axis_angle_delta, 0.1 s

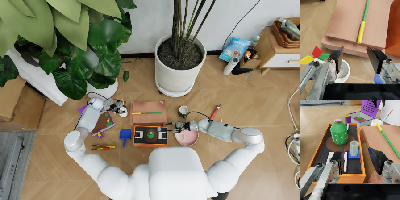R 384 -62 219, 9 92 -37, 100 -9 0, 46. L 558 262 212, 13 -61 -78, -98 -19 -1, 44. Camera 44 59 1506, 41 0 -91, -5 -100 -2

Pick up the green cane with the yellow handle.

right position: 0.0 0.0 0.0; gripper: 4.6
left position: -0.2 -0.6 -0.2; rotation: 0.34 0.10 -0.93 4.6; gripper: 4.5
